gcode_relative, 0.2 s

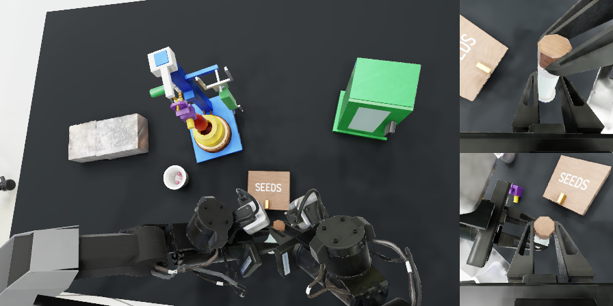R 265 -146 124, 36 65 -67, 42 -75 -50, 22. L 242 -132 87, 7 -72 -70, -79 -46 40, 22. Camera 302 -190 703, 17 24 -96, 5 -97 -23

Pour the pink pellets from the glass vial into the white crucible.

T1 G91 G1 X0.3 Y-0.2 Z0.2 A0.1 B-0.3 C0.5 S0.0
T2 G91 G1 X0.0 Y0.0 Z0.0 A0.0 B0.0 C0.0 S0.0
